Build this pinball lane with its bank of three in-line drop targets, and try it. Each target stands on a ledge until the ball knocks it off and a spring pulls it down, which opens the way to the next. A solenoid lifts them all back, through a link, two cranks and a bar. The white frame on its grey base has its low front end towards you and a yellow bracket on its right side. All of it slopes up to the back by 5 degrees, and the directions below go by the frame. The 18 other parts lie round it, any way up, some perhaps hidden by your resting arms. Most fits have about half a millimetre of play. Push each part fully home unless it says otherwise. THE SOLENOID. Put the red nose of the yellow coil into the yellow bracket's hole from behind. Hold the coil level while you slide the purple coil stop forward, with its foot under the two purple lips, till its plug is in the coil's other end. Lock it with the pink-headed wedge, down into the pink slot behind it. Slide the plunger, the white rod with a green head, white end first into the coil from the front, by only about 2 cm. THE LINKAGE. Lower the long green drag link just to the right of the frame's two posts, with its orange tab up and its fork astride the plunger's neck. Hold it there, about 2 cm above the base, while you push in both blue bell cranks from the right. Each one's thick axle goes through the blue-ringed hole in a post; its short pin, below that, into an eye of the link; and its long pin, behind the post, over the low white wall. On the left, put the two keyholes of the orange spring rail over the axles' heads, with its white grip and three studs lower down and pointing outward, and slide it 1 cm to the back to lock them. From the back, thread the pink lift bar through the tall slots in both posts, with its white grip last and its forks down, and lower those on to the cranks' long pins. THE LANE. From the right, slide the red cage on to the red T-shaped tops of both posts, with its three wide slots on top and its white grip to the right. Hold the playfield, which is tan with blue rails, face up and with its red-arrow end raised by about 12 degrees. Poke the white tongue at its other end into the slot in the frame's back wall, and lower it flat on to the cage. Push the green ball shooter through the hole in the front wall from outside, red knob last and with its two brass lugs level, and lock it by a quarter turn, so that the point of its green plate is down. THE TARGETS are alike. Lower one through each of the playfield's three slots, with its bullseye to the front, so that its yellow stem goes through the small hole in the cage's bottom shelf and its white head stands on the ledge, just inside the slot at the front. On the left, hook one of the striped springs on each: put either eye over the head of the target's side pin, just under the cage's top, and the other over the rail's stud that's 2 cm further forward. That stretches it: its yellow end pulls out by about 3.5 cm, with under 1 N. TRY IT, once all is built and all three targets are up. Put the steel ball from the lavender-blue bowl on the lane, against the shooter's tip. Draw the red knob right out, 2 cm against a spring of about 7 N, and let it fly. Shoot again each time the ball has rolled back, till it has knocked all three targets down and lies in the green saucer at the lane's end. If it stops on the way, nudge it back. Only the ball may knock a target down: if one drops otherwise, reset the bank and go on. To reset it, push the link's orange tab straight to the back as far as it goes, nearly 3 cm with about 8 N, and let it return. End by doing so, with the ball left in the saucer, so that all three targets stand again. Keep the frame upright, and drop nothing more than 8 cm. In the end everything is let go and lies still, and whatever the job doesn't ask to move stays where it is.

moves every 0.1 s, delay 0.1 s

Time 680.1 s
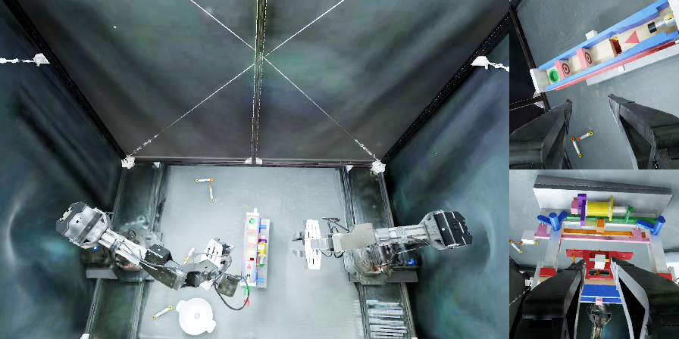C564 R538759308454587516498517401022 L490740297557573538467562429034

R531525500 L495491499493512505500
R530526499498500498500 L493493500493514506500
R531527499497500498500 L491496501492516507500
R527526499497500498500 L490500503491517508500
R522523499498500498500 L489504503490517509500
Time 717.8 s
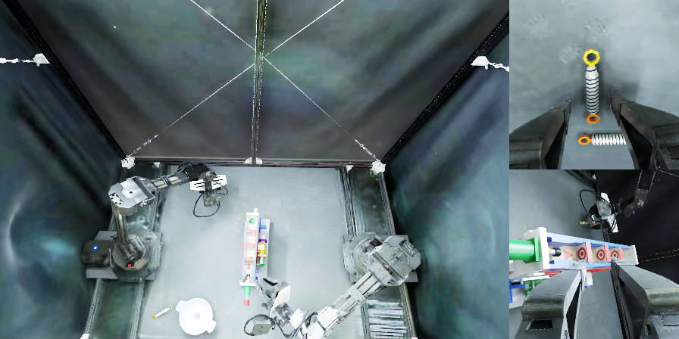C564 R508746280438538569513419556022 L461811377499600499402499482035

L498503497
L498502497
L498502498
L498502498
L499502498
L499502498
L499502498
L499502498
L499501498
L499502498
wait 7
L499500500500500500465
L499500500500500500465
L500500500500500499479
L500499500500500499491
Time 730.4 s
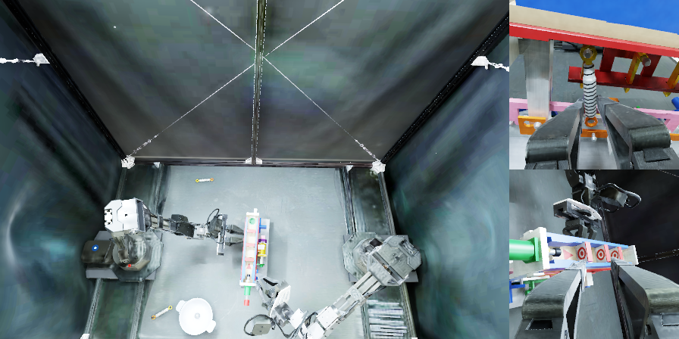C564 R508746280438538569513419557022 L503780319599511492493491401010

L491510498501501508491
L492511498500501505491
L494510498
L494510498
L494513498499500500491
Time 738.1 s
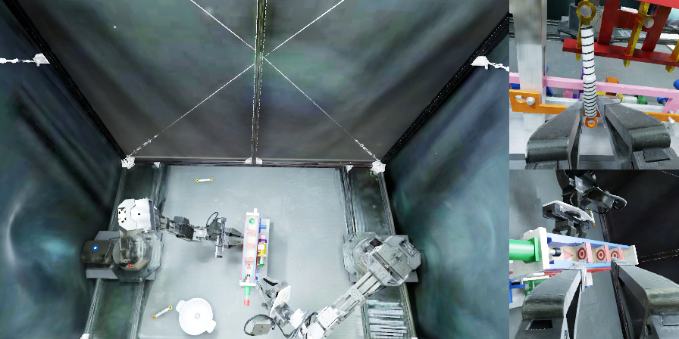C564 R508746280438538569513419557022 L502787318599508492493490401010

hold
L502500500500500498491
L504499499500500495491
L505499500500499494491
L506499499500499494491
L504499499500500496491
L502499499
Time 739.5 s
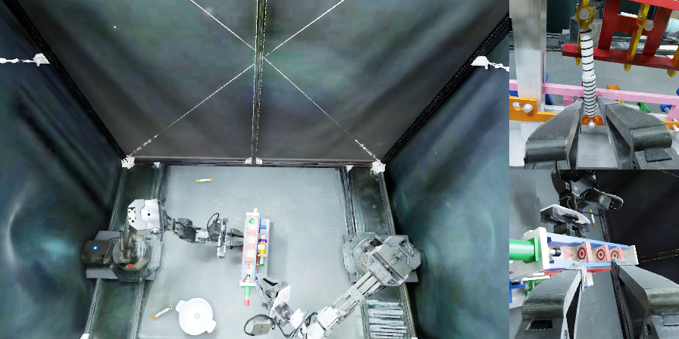C564 R508746280438538569513419557022 L504786318600500492492491401016

L498500503
L499500504
L498501504
L498501504
L498500504
L498500504
L498500504
L498500504
L498500504
L498500504
L498500504
L498500504
L493500506499499501515
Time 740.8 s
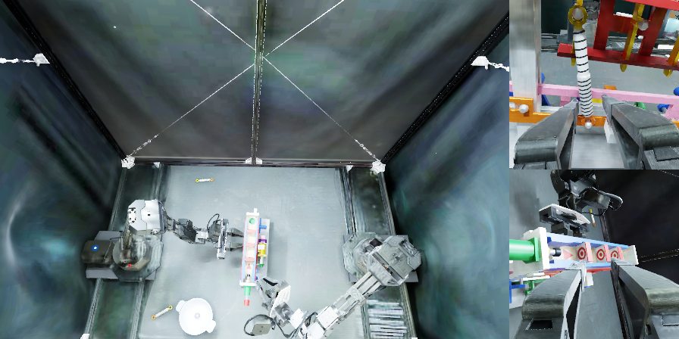C564 R508746280438538569513419557022 L504786317600499492492491401021

L487500507500499501515
L478501507500499501509
L473498508
L475499515496496503500
L478501522493493506500
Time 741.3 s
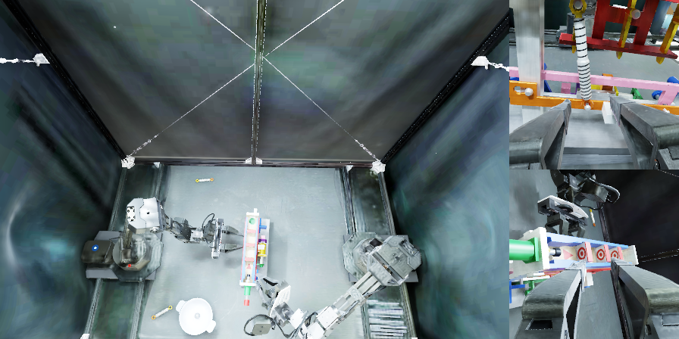C564 R508746280438538569513419557022 L498787318600501491492491401035

L486505531489490510500
L494506535488488512500
L496507536487487513500
L497503537486486512500
L496501538486484511500
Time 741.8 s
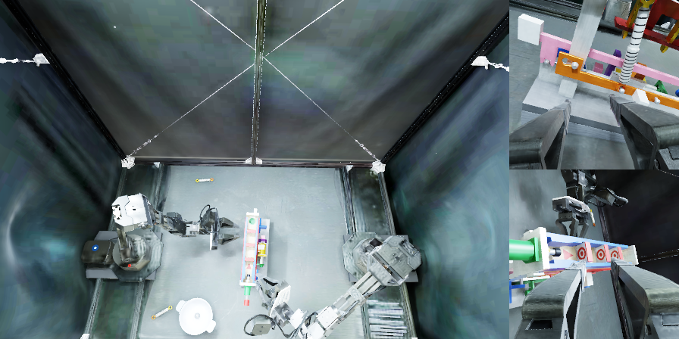C564 R508746280438538569513419557022 L494792330598519505510472405035

L495500538486484510500
L493498537486483508500
L491497536487483508500
L489496535487483507500
L488495533486483507500
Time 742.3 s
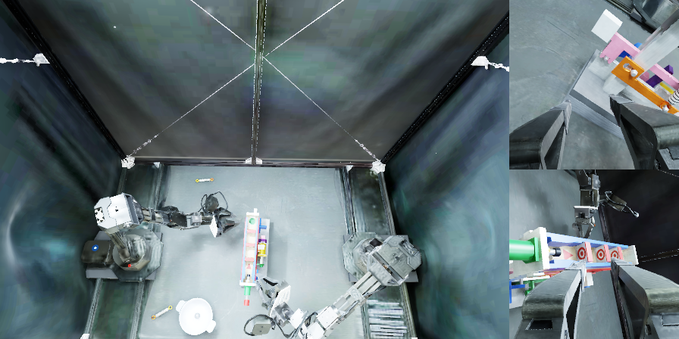C564 R508746280438538569513419557022 L491793342592535519534457416035

L486494532486482506500
L485493531486482505500
L483492529486482504500
L482492528487482504500
L481492526487482504500
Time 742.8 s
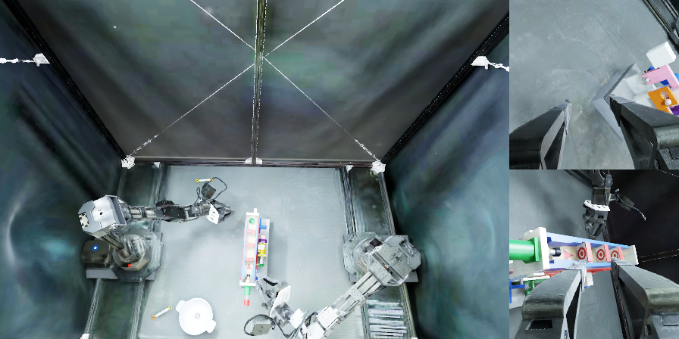C564 R508746280438538569513419557022 L484793352581550531557446439035

L480491524487481504500
L479490522487481503500
L478489521486481502500
L477489519486480502500
L476489518487481503500
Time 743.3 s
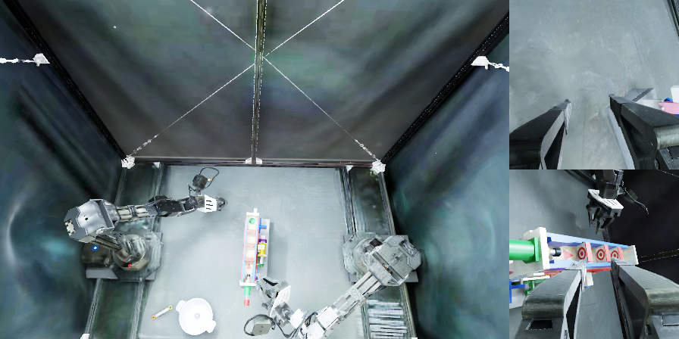C564 R508746280438538569513419557022 L475792359568563538574440469035

L476489514488481502500
L475489513487480501500
L475488512488481502500
L475487511488481502500
L475487509488480502500
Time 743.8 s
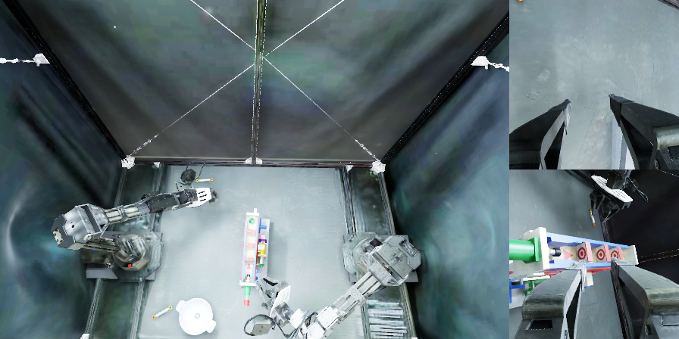C564 R508746280438538569513419557022 L464789362554574541580440503035

L475488508488480501500
L476488507488481501500
L477489507488480501500
L479489507488479501500
L480490506488480501500
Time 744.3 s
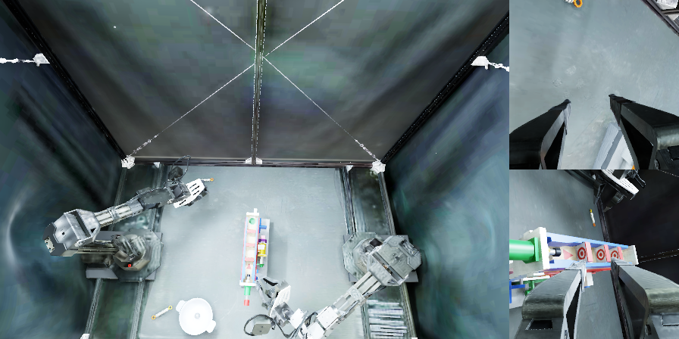C564 R508746280438538569513419557022 L454786363540583539576447537035

L482490507488480501500
L483490507488480501500
L486491508488480501500
L487492509488480501500
L489496512488479502500
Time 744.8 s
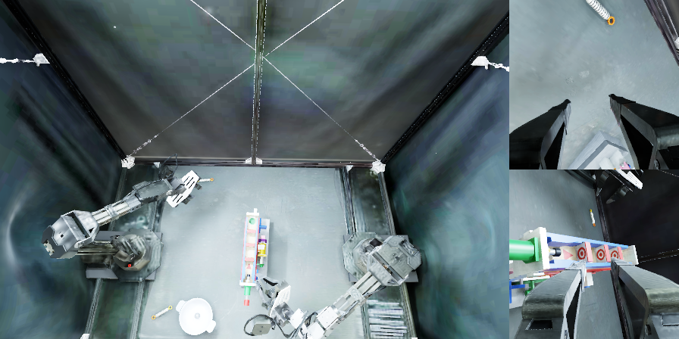C564 R508746280438538569513419557022 L448782363528591532562458566035

L492498514488479503500
L495501517488479503500
L498503519488479503500
L501507524489478503500
L503511528489478503500
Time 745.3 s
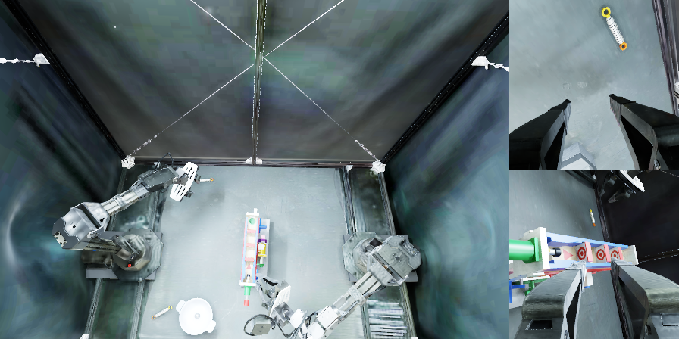C564 R508746280438538569513419557022 L447782368516596522541473587035

L506516531490479503500
L506519533490479504500
L505521531491480504500
L503519528492482503500
L500515522494485502500
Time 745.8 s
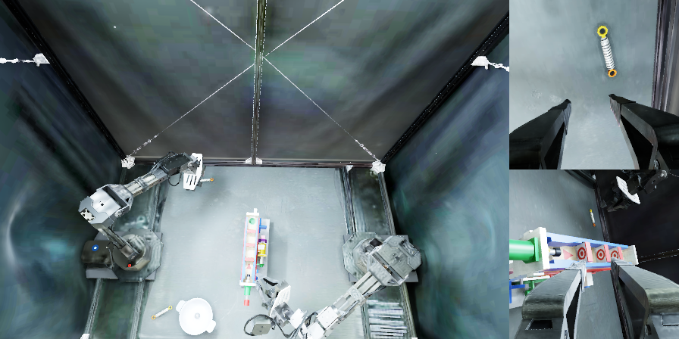C564 R508746280438538569513419557022 L451790380506599511515488598035

L499512518495488502500
L498510515496490502500
L498508514497491502500
L497506511497492501500
L497503510498493501500
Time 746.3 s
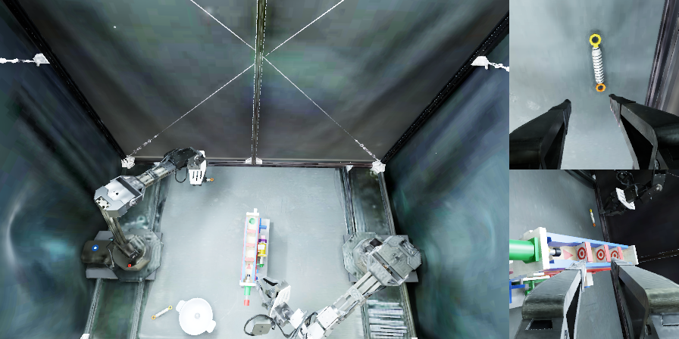C564 R508746280438538569513419557022 L452796385502600505501495600035

L497502509499494501500
L497503508498494501500
L496503509498494501500
L496503509498494501500
L496501507499495500500
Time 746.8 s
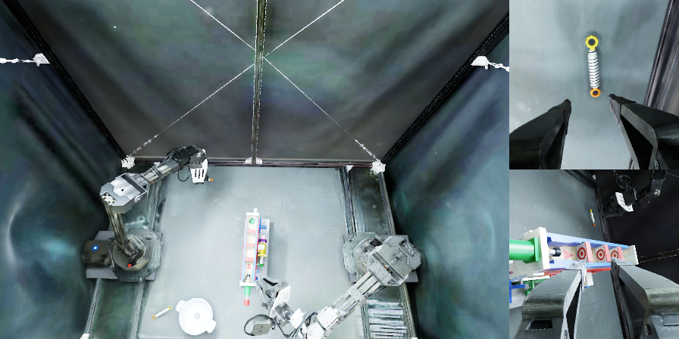C564 R508746280438538569513419557022 L453799387500600502496498600035

L496499505500496500500
L496497504500497500500
L496497504500497500500
L496497504500497500500
L496497504500497500500
L496497504
L496497504
L496497504500497500500
L496497504
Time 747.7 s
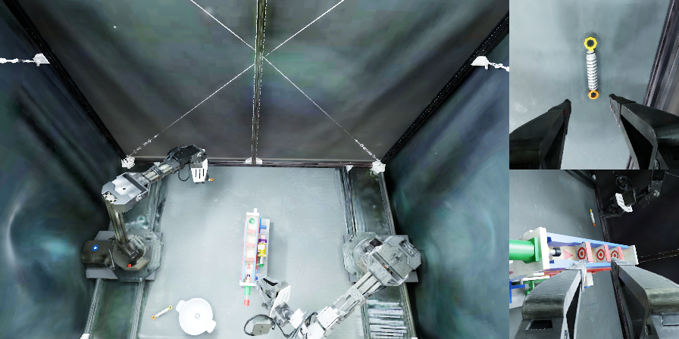C564 R508746280438538569513419557022 L453799388500600501494499600035

L496498504
L498499502
hold
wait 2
L501508501
L502517501
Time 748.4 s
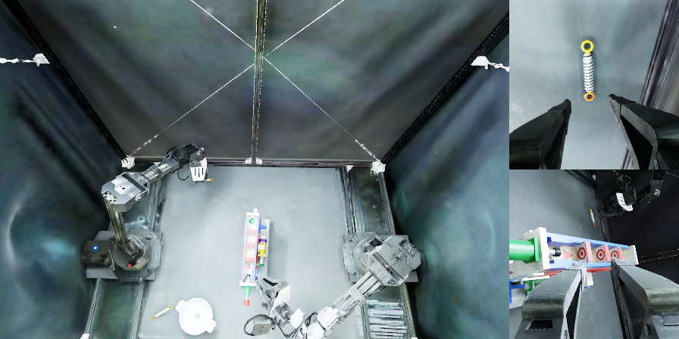C564 R508746280438538569513419557022 L452799389500600501492499600035

L501515501
L499516499
L498517497
L498516496
L498515496
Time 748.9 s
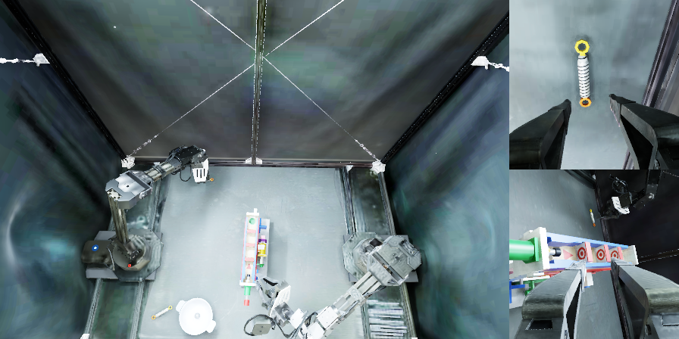C564 R508746280438538569513419557022 L453804390501600503492498600035

L497514496
L497513495
L497510495
L497511495
L497512495
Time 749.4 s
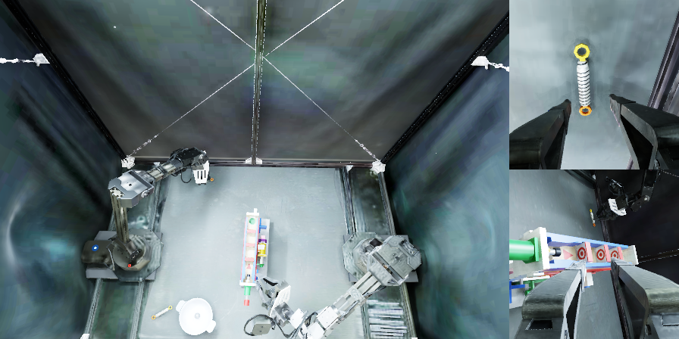C564 R508746280438538569513419557022 L454808391501600502492498600035

L497511495
L497508495
L496506495
L496505495
L497504495
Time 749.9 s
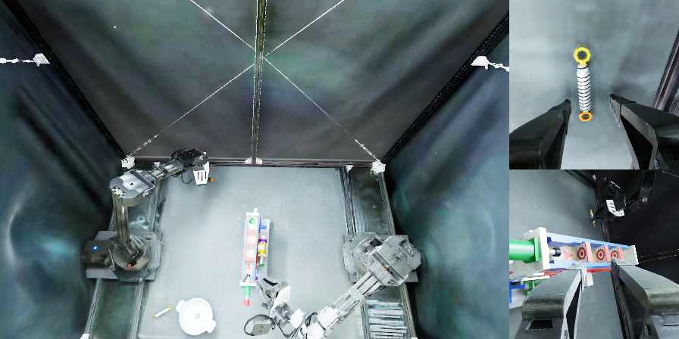C564 R508746280438538569513419557022 L454810391501600502492498600035

L497504495
L497504495
L497504495
L497504495
L497503496
L499502498
L499501499
hold
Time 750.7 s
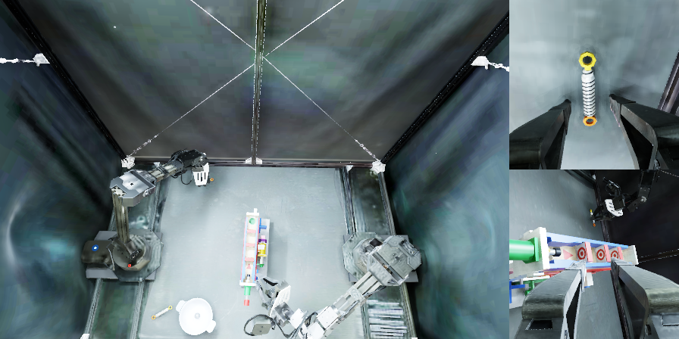C564 R508746280438538569513419557022 L453811390501600501492499600035

L500500499500501500465
L500500499500501500465
L499500499500500500479
L499500499500500500491
L500500499500501500491
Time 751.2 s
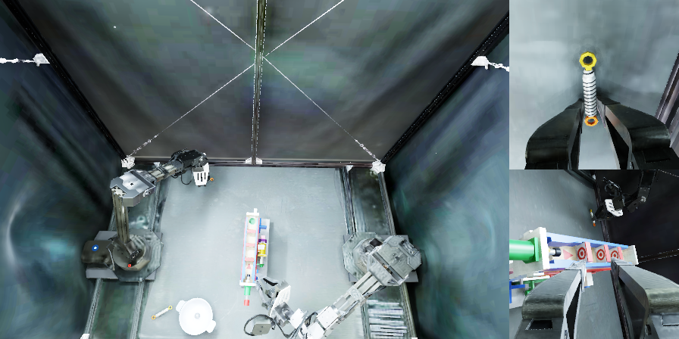C564 R508746280438538569513419557022 L453811390501600502492499600010

L500500499500501500491
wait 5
L499493499
L499486499
L499475499
L501465501502502498491
L503469501504509495491
L504476501507515492491
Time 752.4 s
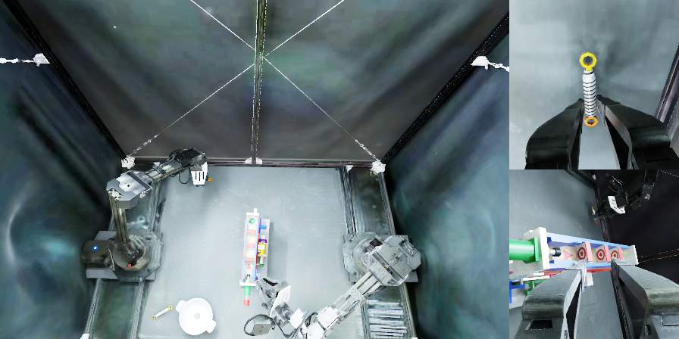C564 R508746280438538569513419557022 L452805388500600500497500600010

L502486498508518491491
L499490496509518491491
L497492496509517492491
L497492497510517493491
L497493497511517494491
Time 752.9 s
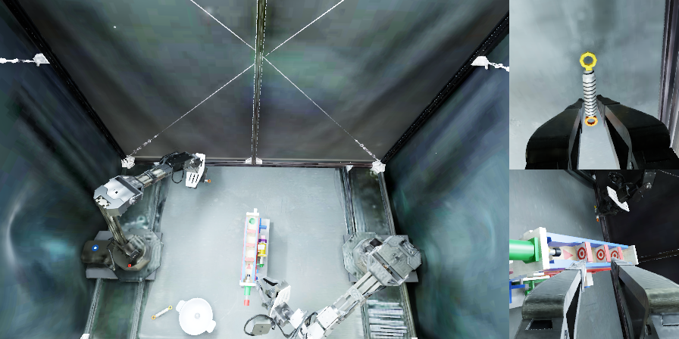C564 R508746280438538569513419557022 L451803385513599509526488596010

L497494497512517494491
L498494497513517495491
L498495498513517496491
L500496498514517497491
L502496497515516497491
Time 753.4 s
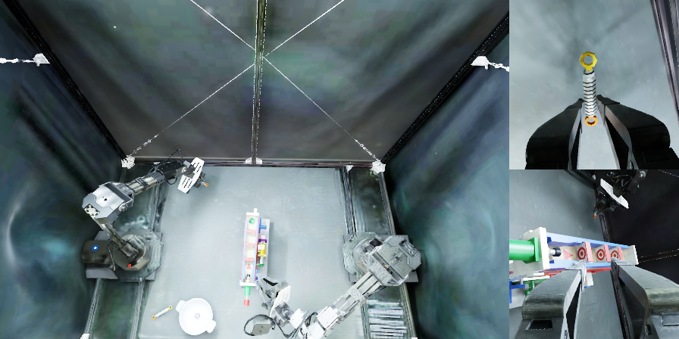C564 R508746280438538569513419557022 L449803382523595521551470581010

L504495497515516498491
L506495496515517499491
L508495496516517499491
L509495495516518499491
L511495494516518499491
